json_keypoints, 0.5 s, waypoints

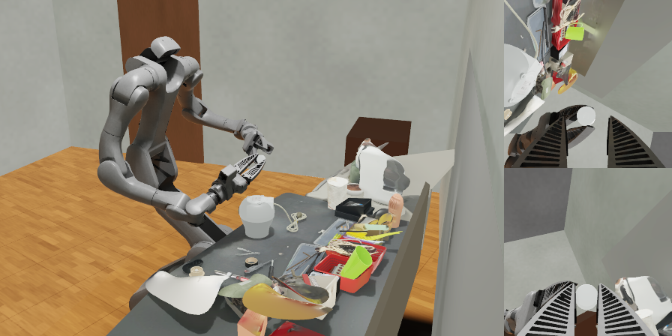R 394 -13 278, 40 84 35, 88 -26 -40, 30. L 374 56 275, 48 -88 -3, 45 21 87, 58. Camera 968 -1667 884, -32 88 -34, 94 34 0
{"right": {"points": [345.4, -114.4, 235.6, 371.8, -6.7, 287.8, 415.9, -19.5, 267.9]}, "left": {"points": [315.8, 160.9, 279.5, 391.1, 64.1, 309.3, 356.4, 47.7, 241.5]}}

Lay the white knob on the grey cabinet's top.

{"right": {"points": [346.1, -114.6, 236.5, 375.6, -7.9, 287.8, 414.1, -19.2, 270.4]}, "left": {"points": [339.8, 120.6, 276.8, 415.2, 23.9, 306.9, 380.3, 7.3, 238.9]}}
